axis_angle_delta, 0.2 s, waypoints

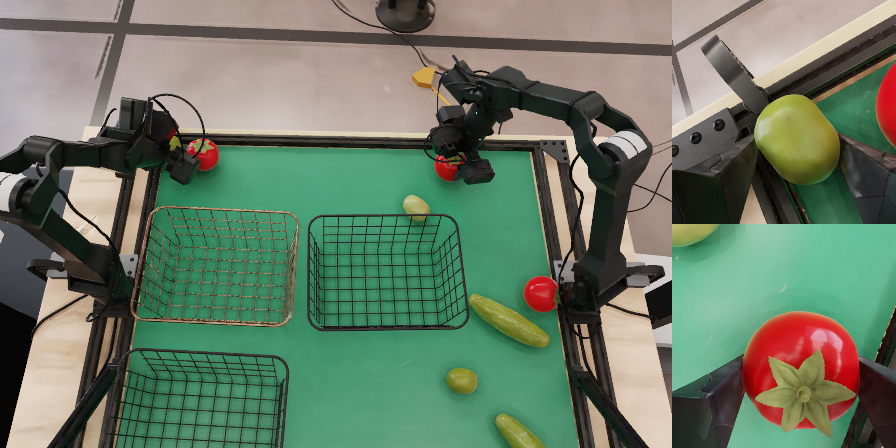R 297 -226 39, -10 18 -98, 96 26 -5, 64. L 331 401 25, 57 -10 -82, -44 -88 -20, 48. Camera -290 41 1019, 41 -1 -91, 1 -100 2

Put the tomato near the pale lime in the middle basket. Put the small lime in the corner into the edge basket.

right position: -0.2 0.1 3.8; rotation: 0.52 -0.30 0.80 0.2; gripper: 4.5
left position: -0.3 0.0 3.8; rotation: 0.42 0.90 -0.05 0.2; gripper: 2.5
